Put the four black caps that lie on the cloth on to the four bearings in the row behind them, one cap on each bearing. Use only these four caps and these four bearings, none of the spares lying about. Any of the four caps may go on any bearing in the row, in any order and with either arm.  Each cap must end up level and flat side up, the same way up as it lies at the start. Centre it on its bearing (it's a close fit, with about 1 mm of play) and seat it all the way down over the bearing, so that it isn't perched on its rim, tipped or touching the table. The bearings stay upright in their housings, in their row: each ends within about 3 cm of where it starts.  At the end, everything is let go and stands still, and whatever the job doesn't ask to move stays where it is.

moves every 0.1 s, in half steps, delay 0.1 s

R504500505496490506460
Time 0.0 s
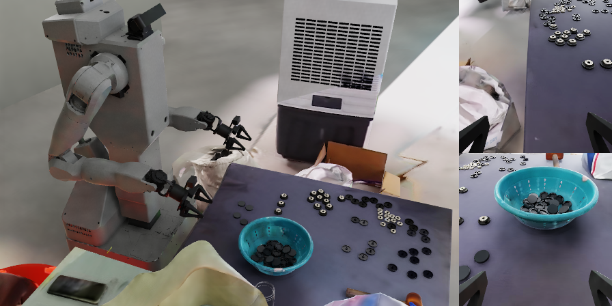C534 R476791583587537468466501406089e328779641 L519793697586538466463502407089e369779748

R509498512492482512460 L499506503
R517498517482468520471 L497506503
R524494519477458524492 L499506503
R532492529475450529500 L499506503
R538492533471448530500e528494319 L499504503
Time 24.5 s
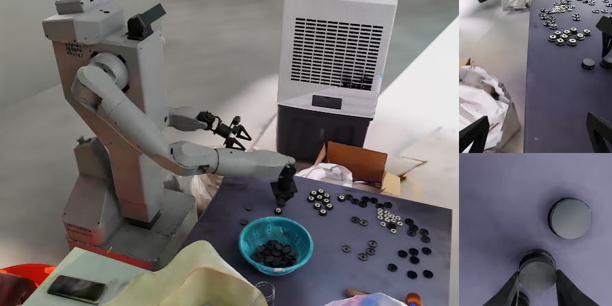C534 R552824630497598519599500516032e454740590 L519793697586538466463502407089e369779748

R499506503496502500500
R499506503487502499500
R497506503477500496500
R499504503473498495500
R499504503475500497500
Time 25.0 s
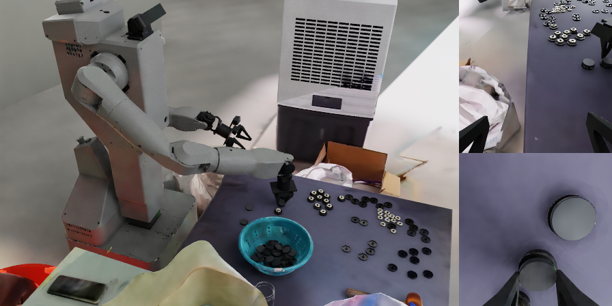C534 R552825630499600508599500515032e454740591 L519793697586538466463502407089e369779748

R498504505489500498500
R498502505
R496502500
R497504497
R497504497
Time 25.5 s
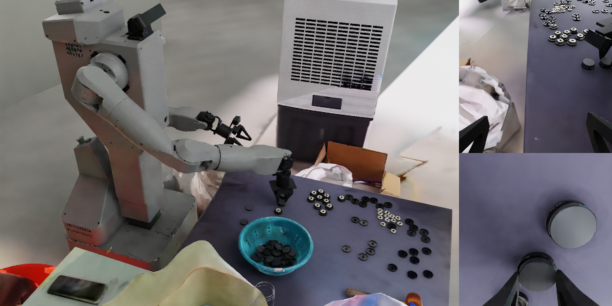C534 R553825631501600500599499516032e455739592 L519793697586538466463502407089e369779748

R497502497
hold
R497502497
R499502498
R499502498
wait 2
R500502500498500501516
R500502500498500501516
R501500502500500500512
R503496503
R504494500
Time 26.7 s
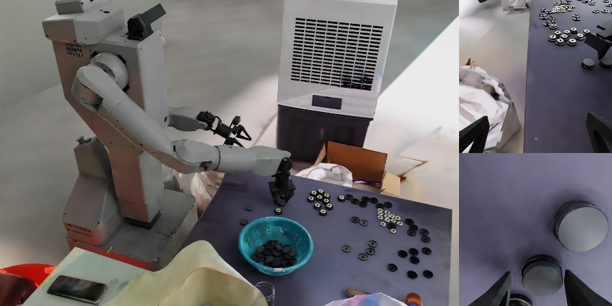C534 R552826631500600500599500516046e455740592 L519793697586538466463502407089e369779748

R503494501
R503496501
R500480500
R500464500
R471450492
R471460485
R445460472
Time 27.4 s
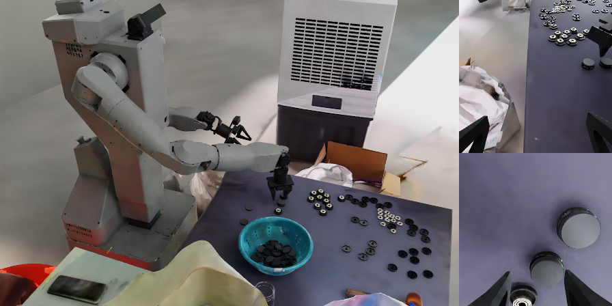C534 R549820633500600500599500517046e454738587 L519793697586538466463502407089e369779748

R434472467
R419478473
R421492472500498500500
R442500477
R439508480
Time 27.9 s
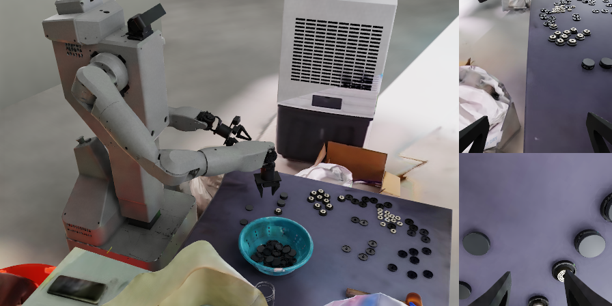C534 R534813627502600501599498517046e444737570 L519793697586538466463502407089e369779748

R440510482
R436508490
R455512483
R468518484
R477520489
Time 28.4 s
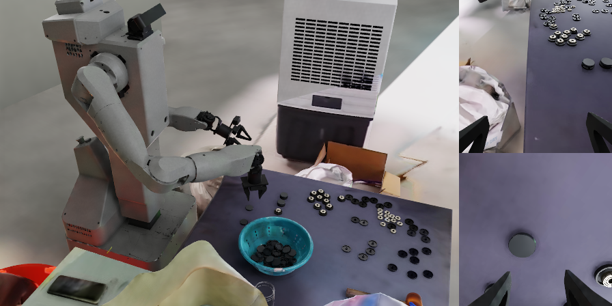C534 R522815624500600500598500517046e436738562 L519793697586538466463502407089e369779748

R476520494
R484516497
R491514499
R496514501
R498516505
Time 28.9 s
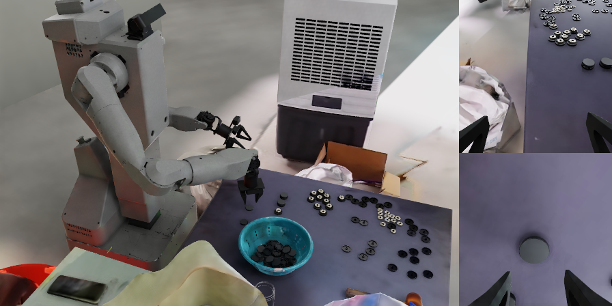C534 R519819624500600500599500517046e433739561 L519793697586538466463502407089e369779748

R496512506
R498514505
R499514509
R500510506
R498506505
